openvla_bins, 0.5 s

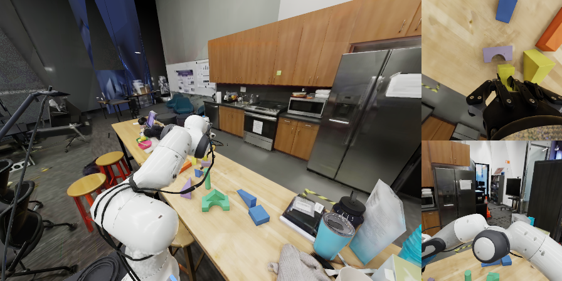R -43 132 1190, 3 90 43, -98 -7 21, 25. Camera 688, -5 -90 -44

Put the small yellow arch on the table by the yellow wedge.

129 136 135 127 127 129 1
